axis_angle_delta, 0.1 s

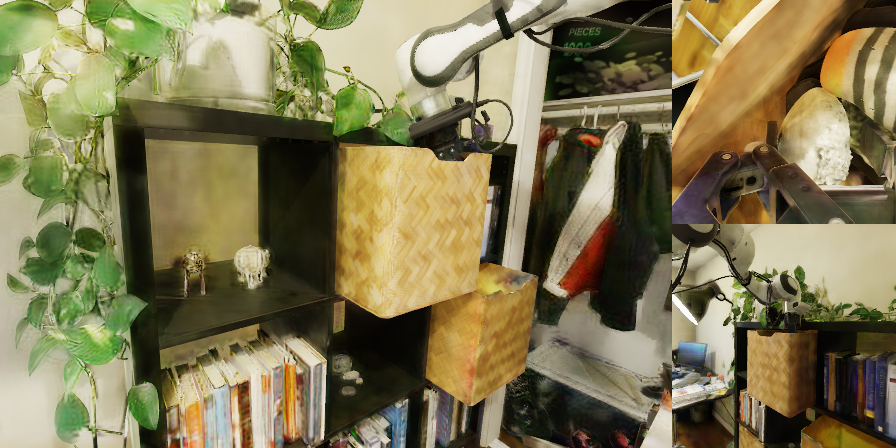R 523 -18 595, -29 -29 -91, 74 53 -40, 63. Camera 78 695 646, 77 -61 -18, -61 -79 3

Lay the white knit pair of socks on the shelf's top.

position: -0.2 0.1 0.0; rotation: 0.51 -0.86 -0.06 0.3; gripper: 6.2
